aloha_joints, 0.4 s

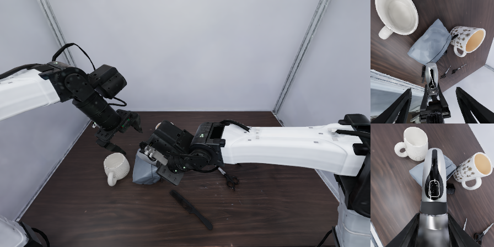R joints 69 116 99 -43 16 0, 222 59 145, 43 37 -83, 85 -46 24, 44. L joints -34 91 91 -71 12 -93, 270 177 218, 15 -35 -92, 82 -48 32, 77. Camera -87 6 578, 78 0 -63, 0 -100 0
[-0.593, 1.595, 1.587, -1.232, 0.204, -1.628, 0.85, 1.208, 2.016, 1.728, -0.742, 0.277, -0.008, 0.49]

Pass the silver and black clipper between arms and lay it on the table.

[-0.607, 1.628, 1.606, -1.287, 0.224, -1.661, 0.85, 1.230, 2.036, 1.803, -0.771, 0.309, 0.000, 0.00]
